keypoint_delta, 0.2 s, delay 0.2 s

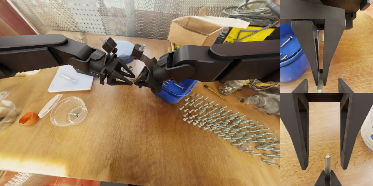R -6 263 207, -70 69 17, 24 1 97, 5. L -31 248 210, 90 39 -22, -23 -1 -97, 33. Base. Camera 410, 1 85 52, 100 -1 0

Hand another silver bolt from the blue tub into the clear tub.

R500499500501501506499501496 L500499500501501506499500497 B500500500
